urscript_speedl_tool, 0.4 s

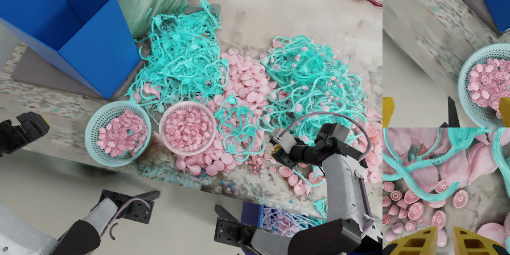R 317 669 105, -31 92 24, 67 3 74, 13. L -433 443 109, -24 89 39, 84 -1 54, 94. Camera 752, 0 96 28, 100 0 0

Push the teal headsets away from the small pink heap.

speedl(in_tool([-0.015, 0.001, 0.037, 0.08, -0.01, -0.15]), a=5) # right
rq_move(222) # right
speedl(in_tool([-0.001, 0.000, 0.004, 0.00, -0.01, 0.00]), a=5) # left
rq_move(0) # left
